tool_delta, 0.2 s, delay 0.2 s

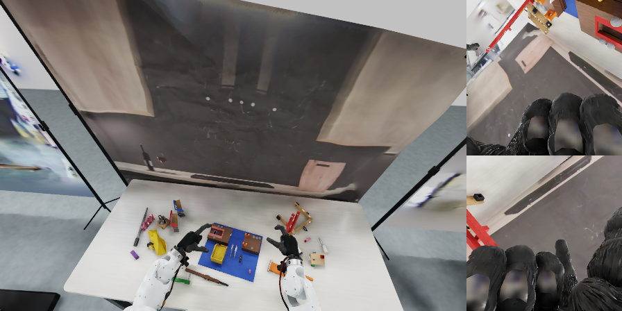R 204 1016 472, -80 18 58, -60 -7 -80, 58, tips -21 -107 188, -20 -180 188, -4 -125 121, 9 -127 110, 20 -126 100. L -111 1086 478, 100 5 -4, 4 -4 100, 94, tips -38 82 190, -36 203 190, 1 125 124, 13 124 111, 23 124 101. Camera 1274, 1 71 71, 100 -1 0

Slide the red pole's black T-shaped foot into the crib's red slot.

R506465467518512503501
